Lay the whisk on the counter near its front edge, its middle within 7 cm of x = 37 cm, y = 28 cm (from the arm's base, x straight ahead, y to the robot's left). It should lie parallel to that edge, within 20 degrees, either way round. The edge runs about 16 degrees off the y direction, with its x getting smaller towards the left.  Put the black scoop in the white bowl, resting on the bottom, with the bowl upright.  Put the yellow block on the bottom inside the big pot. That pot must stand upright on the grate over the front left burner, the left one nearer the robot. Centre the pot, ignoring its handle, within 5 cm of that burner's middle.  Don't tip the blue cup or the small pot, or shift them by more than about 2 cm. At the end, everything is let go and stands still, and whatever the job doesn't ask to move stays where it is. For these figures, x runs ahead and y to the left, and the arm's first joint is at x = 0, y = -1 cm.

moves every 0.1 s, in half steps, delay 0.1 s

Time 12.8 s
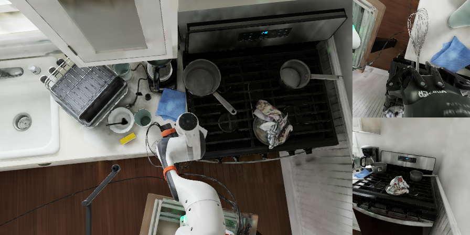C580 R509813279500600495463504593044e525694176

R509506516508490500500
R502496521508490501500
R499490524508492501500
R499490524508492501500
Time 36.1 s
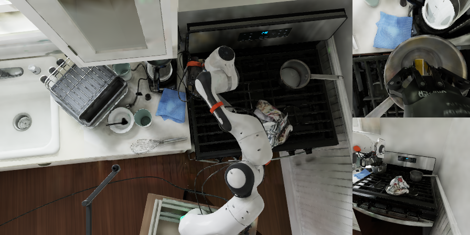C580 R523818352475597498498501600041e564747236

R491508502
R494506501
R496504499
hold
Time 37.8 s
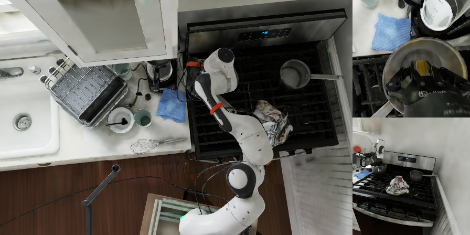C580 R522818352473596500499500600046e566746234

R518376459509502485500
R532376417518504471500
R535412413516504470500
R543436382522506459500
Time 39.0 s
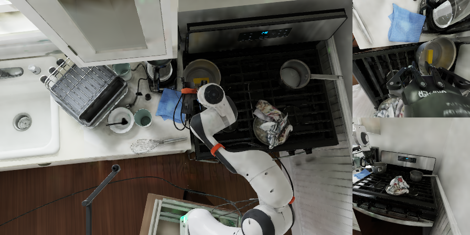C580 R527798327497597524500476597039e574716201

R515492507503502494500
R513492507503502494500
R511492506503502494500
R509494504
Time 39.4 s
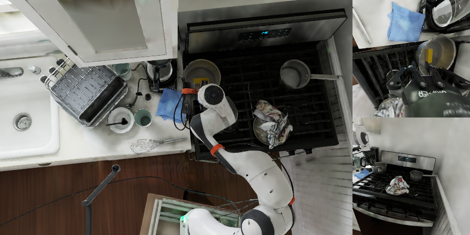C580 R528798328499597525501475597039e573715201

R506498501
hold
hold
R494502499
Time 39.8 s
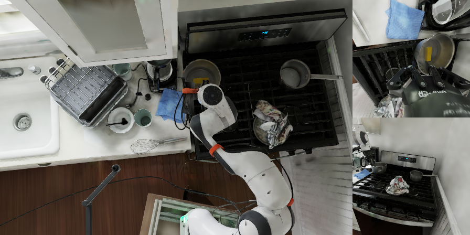C580 R530797328502596526501474596039e571714200

R494502499
R494502499
R494502499
R494500499
R496500501
hold
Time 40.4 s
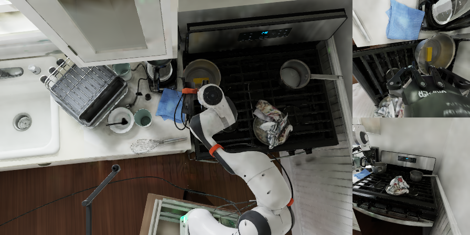C580 R530797328501597526501474597039e571714201

hold
R497520507
R496542511
R495564517
R494580523
R494570523
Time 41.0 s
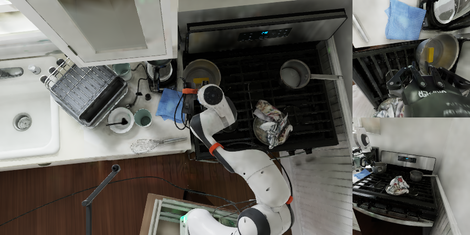C580 R530803329500597525502475597039e571715202

R494558521
R495534517
R497518516
R497506514503500496461
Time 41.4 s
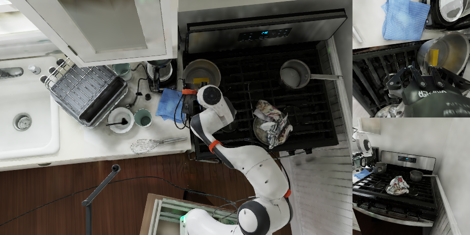C580 R529811330499597524502476597039e572717206

R497502514503500496461
R497502514503500496463
R499502514503498496472
R500502512502498498481
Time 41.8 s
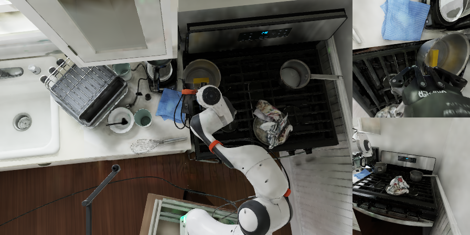C580 R529811331500597525501475597014e572718206

R499504506500500500491
R502494500500500500493
R502482498502500500493
R513466484504502499493
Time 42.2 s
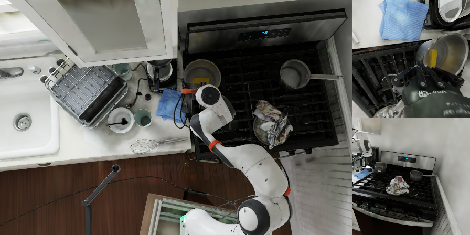C580 R529811331500597526501474597007e572718207

R522450470506502499493
R539446442506506499493
R556448419506508499493
R567454403505510497493
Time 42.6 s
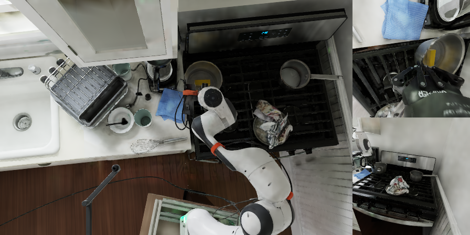C580 R531808328499596527503473596007e574717202

R570460397505510495493
R567466397505510495493
R562472398505510495493
R558476401505508495493
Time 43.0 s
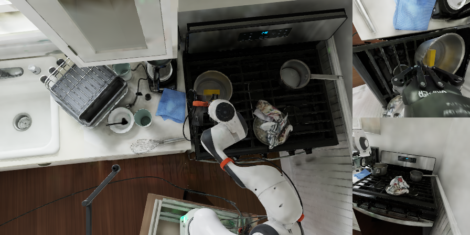C580 R542806314500596526508474596007e579714187

R557478405507508495493
R556478407507508497493
R556476411509508498493
R553476414510508500493
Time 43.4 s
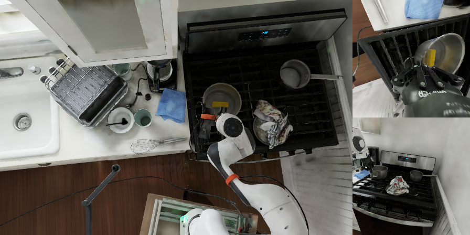C580 R552807298503597525512475596007e580712171

R553476416510506500493
R547482423510506500493
R541486433510504500493
R528494450510502500493
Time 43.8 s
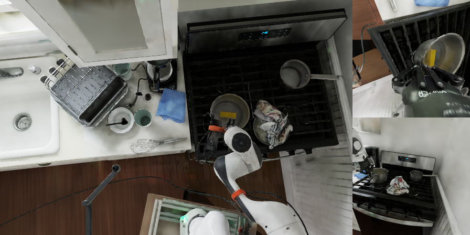C580 R560809286505597525517475595007e582714157

R519500465508500500493
R508506477506500499493
R503510484
R502508490
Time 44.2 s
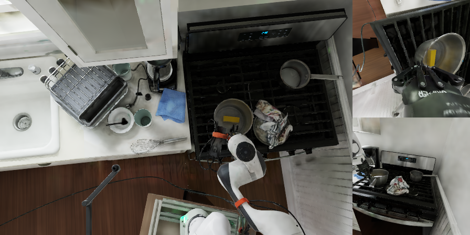C580 R564810281505596527517472595007e584718150

R502506490
R501504492502502500533
R501504492502502500533
R503504493502502500532
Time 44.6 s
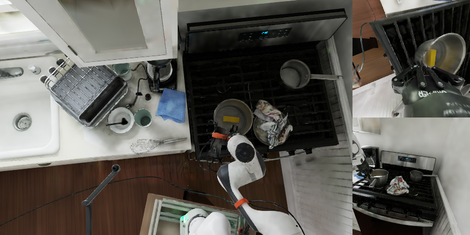C580 R563811281505596528517472594012e584718150

R502504490502500498523
R502504490502500498514
R502504490500500498506
R501502492
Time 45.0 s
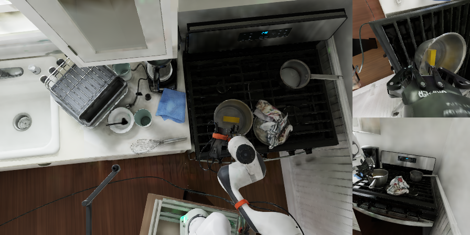C580 R564811280505596529518471594040e583718149

R500498498
hold
hold
hold
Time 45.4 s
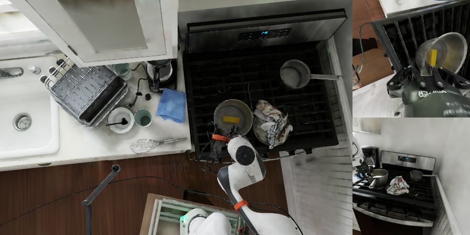C580 R563811280505596529518471594040e583718148

hold
hold
hold
hold
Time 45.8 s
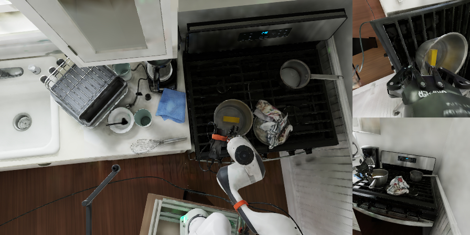C580 R564811279506596529517471594040e582717148

hold
R499472494
R498446487
R496400479500500502530
R495366473497500504530
R495368475497498504537
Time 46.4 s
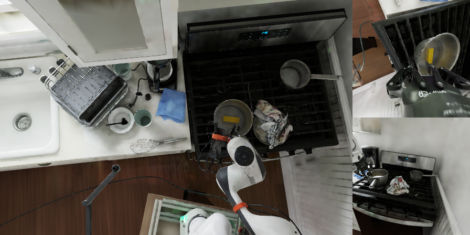C580 R563803279508595529519470593047e581717145

R498386479499494506528
R499432482497494506520
R499468482497494507511
R499490484495494505500
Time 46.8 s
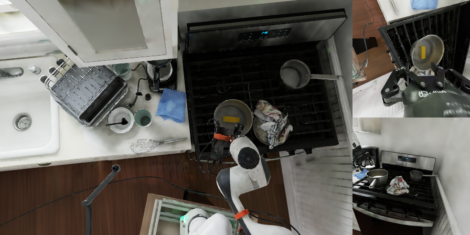C580 R563787278508595531519468593079e581719140

R499496484495494505500
R499498485495494505500
R499498485495494505500
R500496490495494503500
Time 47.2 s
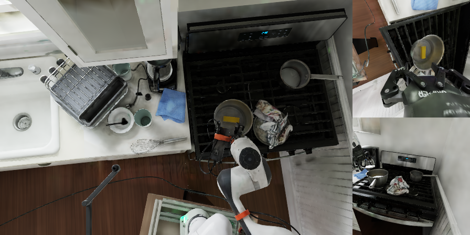C580 R563787277508595530519469593080e581719140

R499496494
hold
hold
R497500504
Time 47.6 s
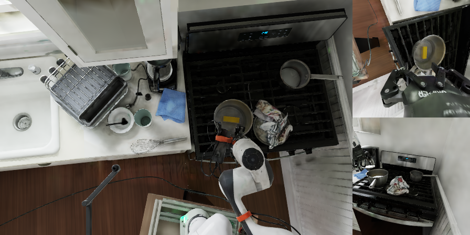C580 R563787276506596529517471594080e582721139

R497500504
R497500504
hold
hold
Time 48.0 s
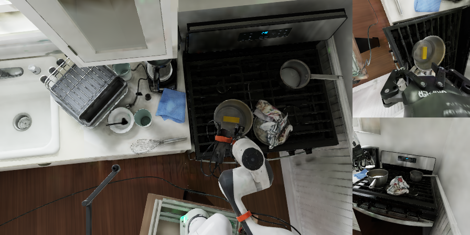C580 R563786276505596529517471594080e582721139

hold
R502502500
R502502500
hold
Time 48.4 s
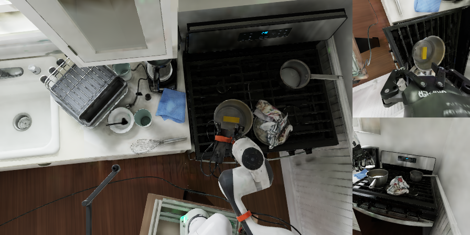C580 R563786276505596529517471594080e583721139

hold
hold
hold
hold
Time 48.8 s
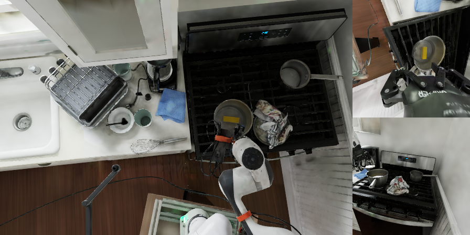C580 R563786276505596528517471594080e583721139

hold
hold
hold
hold
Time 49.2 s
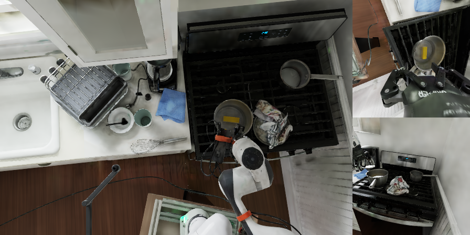C580 R563787276506596528517471594080e582721139

done
